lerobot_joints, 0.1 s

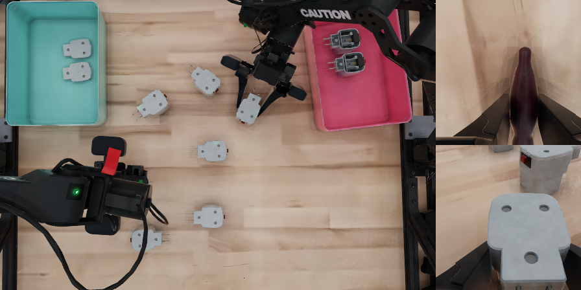R joints -39 142 91 -67 -63 -120, 104 -81 25, -83 39 -40, 42 91 0, 42. L joints -11 97 49 -41 0 -7, -53 204 18, 0 -1 -100, -100 8 0, 16. Camera -3 3 700, 4 -2 -100, -1 -100 2
{"right_j1.pos": -38.7, "right_j2.pos": 141.6, "right_j3.pos": 90.8, "right_j4.pos": -67.0, "right_j5.pos": -62.8, "right_j6.pos": -120.1, "right_grip.pos": 52, "left_j1.pos": -11.1, "left_j2.pos": 97.2, "left_j3.pos": 48.6, "left_j4.pos": -41.0, "left_j5.pos": 0.3, "left_j6.pos": -7.1, "left_grip.pos": 21}

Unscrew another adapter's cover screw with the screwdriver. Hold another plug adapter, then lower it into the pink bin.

{"right_j1.pos": -38.7, "right_j2.pos": 141.6, "right_j3.pos": 90.8, "right_j4.pos": -67.0, "right_j5.pos": -62.8, "right_j6.pos": -120.1, "right_grip.pos": 43, "left_j1.pos": -10.1, "left_j2.pos": 90.8, "left_j3.pos": 53.5, "left_j4.pos": -50.3, "left_j5.pos": 0.4, "left_j6.pos": -5.9, "left_grip.pos": 12}
